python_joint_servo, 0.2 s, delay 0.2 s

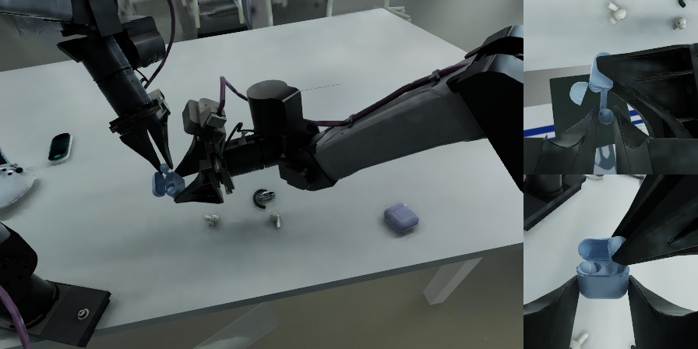R joints 61 146 102 40 -51 -17, 197 223 100, -39 92 -5, 89 39 24, 45. L joints -17 96 73 -74 25 -44, 205 240 141, -24 -37 -90, 51 -84 21, 14. Camera -85 -7 427, 68 21 -70, 19 -98 -10
right.servo_j([1.069, 2.554, 1.777, 0.695, -0.896, -0.304])
right.gripper.move(0.045)
left.servo_j([-0.290, 1.673, 1.270, -1.299, 0.440, -0.761])
left.gripper.move(0.014)

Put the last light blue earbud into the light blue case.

right.gripper.move(0.028)
left.servo_j([-0.285, 1.718, 1.271, -1.298, 0.439, -0.774])
left.gripper.move(0.009)
